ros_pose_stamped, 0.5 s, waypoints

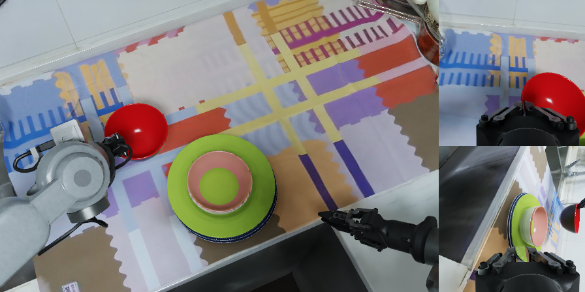R 308 -276 109, 65 54 -53, 41 34 85, 20. L 592 49 149, 58 -16 -80, -3 -98 17, 5. Camera 132 12 1004, 39 -16 -90, -39 -92 0
right_pose: {position: {x: 0.3082, y: -0.2757, z: 0.1086}, orientation: {x: 0.373, y: 0.793, z: 0.437, w: 0.205}}
right_gripper: {position: 0.0195}
left_pose: {position: {x: 0.5917, y: 0.0493, z: 0.1495}, orientation: {x: 0.949, y: 0.014, z: 0.303, w: 0.087}}
left_gripper: {position: 0.0049}

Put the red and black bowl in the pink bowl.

right_pose: {position: {x: 0.3085, y: -0.2760, z: 0.1086}, orientation: {x: 0.373, y: 0.793, z: 0.437, w: 0.205}}
right_gripper: {position: 0.0201}
left_pose: {position: {x: 0.4824, y: -0.0622, z: 0.1276}, orientation: {x: 0.947, y: -0.053, z: 0.294, w: 0.115}}
left_gripper: {position: 0.0000}
